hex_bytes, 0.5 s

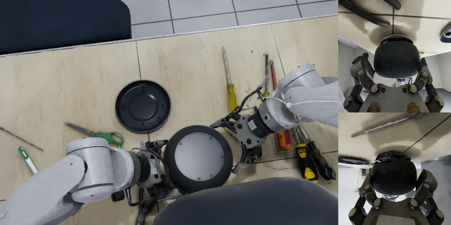R 128 790 166, -60 74 -31, 47 1 -88, 118. L 7 778 121, 60 79 13, -22 1 97, 118. Camera 856, 0 95 32, 100 0 0

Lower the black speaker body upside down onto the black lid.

84B7F883D7F880D7F70F484380E8548027E37FA0F1
